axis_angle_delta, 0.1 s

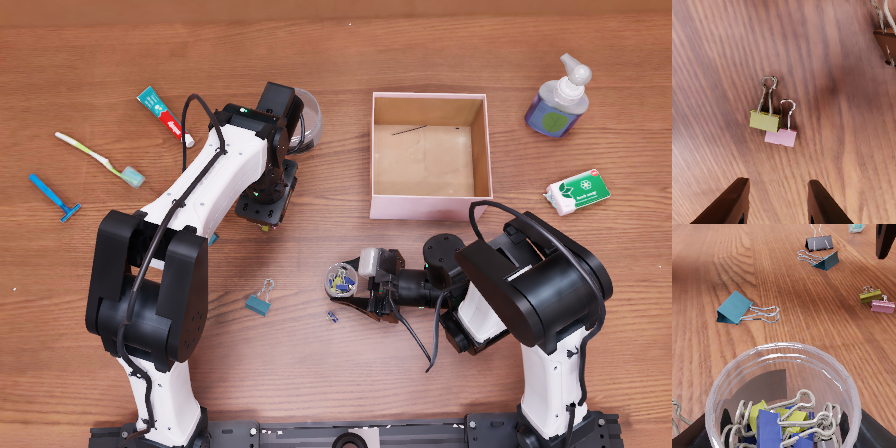R 235 21 31, 17 94 -30, 98 -18 -1, 50. L 350 128 64, -2 0 -100, 95 -30 -2, 28. Camera 25 32 908, 33 0 -94, -3 -100 -1

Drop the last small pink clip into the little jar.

right position: 0.0 0.0 0.0; gripper: 4.5
left position: 0.0 0.0 0.0; gripper: 2.7
